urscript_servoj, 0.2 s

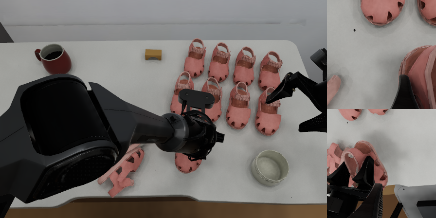R joints -14 94 -44 37 53 -11, 269 -256 226, 10 47 -88, -45 -76 -46, 96. L joints -61 133 -74 58 27 -99, 291 -59 107, 48 -11 -87, -24 -97 -1, 54. Camera -8 24 712, 52 -1 -86, -3 -100 0
servoj([-0.2468, 1.6457, -0.7735, 0.6538, 0.9212, -0.1859]) # right
rq_move(10) # right
servoj([-1.0656, 2.3189, -1.2919, 1.0189, 0.4760, -1.7280]) # left
rq_move(116) # left

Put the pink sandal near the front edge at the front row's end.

rq_move(7) # right
servoj([-0.9624, 2.2564, -1.2213, 1.0698, 0.3977, -1.6826]) # left
rq_move(220) # left
